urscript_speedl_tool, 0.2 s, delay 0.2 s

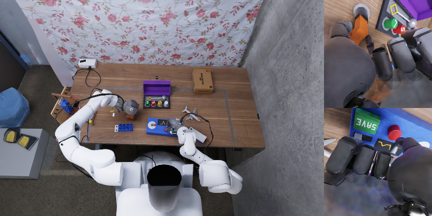R 55 1224 529, -30 95 -8, -27 -16 -95, 0, tips -48 -160 222, -50 -164 224, -21 -142 134, -1 -145 130, 17 -146 120. L -190 1238 687, 0 68 73, 98 15 -14, 35, tips -77 145 216, -78 190 217, -35 150 115, -16 152 116, 7 158 113. Camera 1306, 2 87 49, 100 -2 0

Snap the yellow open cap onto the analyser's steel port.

speedl(in_tool([0.000, 0.000, 0.000, 0.00, 0.00, 0.00]), a=5) # right
rq_move(255) # right
set_thumb([0.000, 0.000, 0.000]) # right
set_index([0.000, 0.000, 0.000]) # right
set_middle([0.000, 0.000, 0.000]) # right
set_ring([0.000, 0.000, 0.000]) # right
set_little([0.000, 0.000, 0.000]) # right
speedl(in_tool([0.003, -0.002, -0.107, 0.00, 0.00, 0.00]), a=5) # left
rq_move(153) # left
set_thumb([0.000, 0.000, 0.000]) # left
set_index([0.000, 0.000, 0.000]) # left
set_middle([0.000, 0.000, 0.000]) # left
set_ring([0.000, 0.000, 0.000]) # left
set_little([0.000, 0.000, 0.000]) # left
